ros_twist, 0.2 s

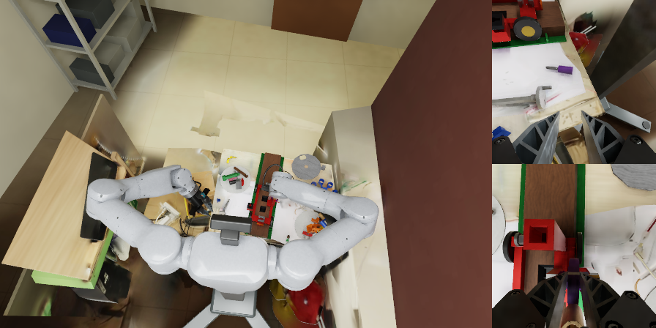R 388 -157 99, 28 -3 -96, -10 -99 0, 11. L 261 141 76, -27 -53 -81, -94 33 11, 23. Camera -155 -47 1355, 48 3 -88, 10 -99 2

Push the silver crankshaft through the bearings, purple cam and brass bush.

right_twist: {linear: {x: 0.000, y: 0.000, z: 0.000}, angular: {x: 0.00, y: 0.00, z: 0.00}}
right_gripper: {position: 0.000}
left_twist: {linear: {x: 0.012, y: -0.002, z: 0.008}, angular: {x: 0.52, y: -0.48, z: -0.27}}
left_gripper: {position: 0.022}
